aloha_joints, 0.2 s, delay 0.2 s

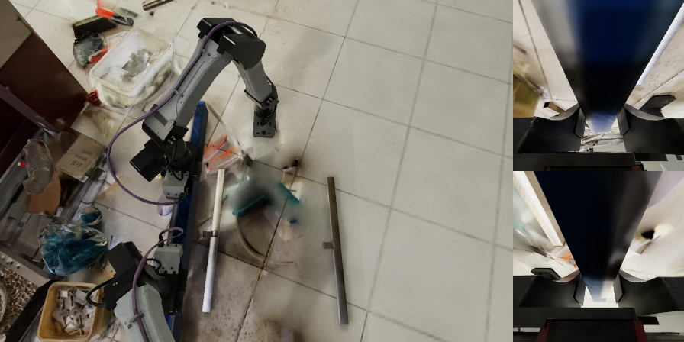R joints 49 105 76 -63 0 -40, 209 -194 65, -4 -4 -100, 100 -2 -4, 45. L joints -47 105 74 -63 1 44, 214 207 63, -5 3 -100, -100 1 5, 51. Camera 1 162 886, 2 -37 -93, -100 -5 0
[-0.814, 1.824, 1.286, -1.091, 0.014, 0.768, 0.59, 0.855, 1.841, 1.319, -1.100, -0.006, -0.698, 0.51]

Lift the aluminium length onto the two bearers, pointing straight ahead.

[-0.814, 1.763, 1.353, -1.179, 0.004, 0.761, 0.12, 0.859, 1.778, 1.382, -1.186, -0.004, -0.703, 0.00]
